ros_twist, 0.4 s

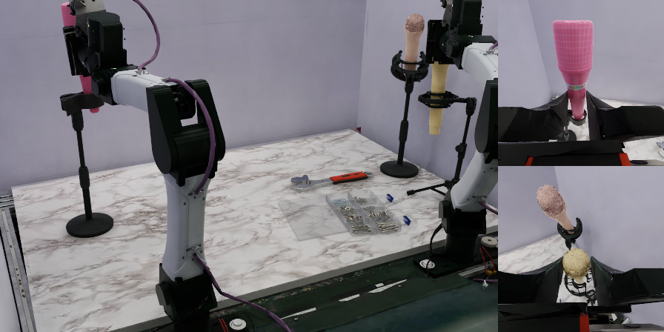R 300 -471 372, 86 -50 -10, -50 -87 2, 50. L 476 359 416, 98 7 18, 5 -99 10, 34. Camera -772 567 671, 83 -40 -39, -43 -90 0

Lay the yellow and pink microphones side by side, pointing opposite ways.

right_twist: {linear: {x: 0.003, y: -0.002, z: 0.222}, angular: {x: 0.00, y: 0.00, z: 0.00}}
right_gripper: {position: 0.008}
left_twist: {linear: {x: 0.000, y: 0.015, z: 0.131}, angular: {x: 0.00, y: -0.03, z: 0.02}}
left_gripper: {position: 0.000}
